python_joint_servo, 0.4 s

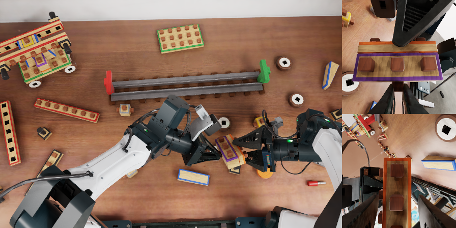R joints -17 83 43 -69 -64 12, 204 -153 160, 13 90 -41, -59 -26 -77, 50. L joints -40 92 50 -9 51 -1, 194 -87 156, -20 -85 -48, -76 -17 63, 13. Camera 31 29 898, 35 0 -94, -3 -100 -1
right.servo_j([-0.302, 1.447, 0.747, -1.196, -1.118, 0.213])
right.gripper.move(0.050)
left.servo_j([-0.704, 1.609, 0.868, -0.150, 0.895, -0.023])
left.gripper.move(0.013)

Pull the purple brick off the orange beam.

right.servo_j([-0.302, 1.447, 0.747, -1.193, -1.120, 0.214])
right.gripper.move(0.000)
left.servo_j([-0.705, 1.609, 0.868, -0.151, 0.893, -0.023])
left.gripper.move(0.000)
